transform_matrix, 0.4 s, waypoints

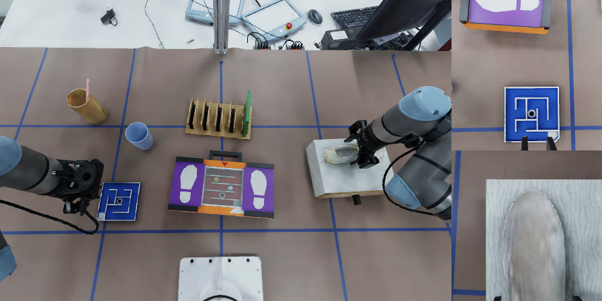R 447 -447 107, 0 0 -100, -100 -4 0, 79. L 310 348 184, -1 -5 -100, -100 2 0, 25. Camera 191 -3 820, 35 -2 -94, -2 -100 2
right matrix: 0.042 -0.999 0.001 0.447 -0.999 -0.042 0.000 -0.447 0.000 -0.001 -1.000 0.107; gripper: 0.079
left matrix: -0.024 -1.000 -0.005 0.310 -0.998 0.025 -0.051 0.348 0.051 0.004 -0.999 0.184; gripper: 0.025

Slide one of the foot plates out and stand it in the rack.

right matrix: 0.043 -0.999 0.001 0.447 -0.999 -0.043 0.002 -0.446 -0.002 -0.001 -1.000 0.165; gripper: 0.080
left gripper: 0.024
